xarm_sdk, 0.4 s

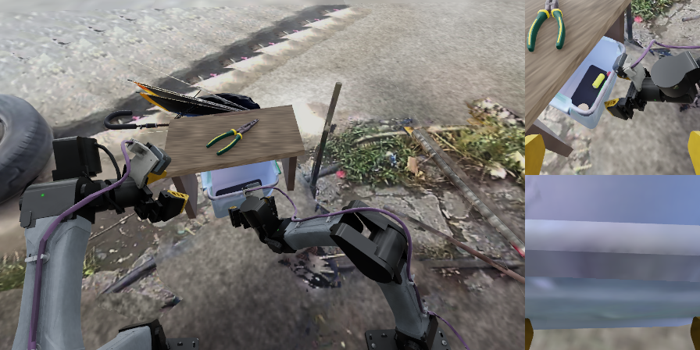R 401 80 56, 83 29 -47, 32 -95 -3, 92. L 273 237 335, 54 -65 -54, -76 -65 1, 84. Camera -99 51 817, 63 -2 -77, -4 -100 0
right.set_servo_cartesian([401.2, 79.9, 56.3, -176.2, -61.6, 15.3])
right.set_gripper_position(839)
left.set_servo_cartesian([272.8, 236.9, 335.4, 179.0, -57.4, -48.8])
left.set_gripper_position(766)

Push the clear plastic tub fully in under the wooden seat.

right.set_servo_cartesian([441.3, 87.4, 42.4, -180.2, -59.5, 21.2])
right.set_gripper_position(850)
left.set_servo_cartesian([272.8, 236.9, 335.4, 178.9, -57.5, -48.8])
left.set_gripper_position(773)
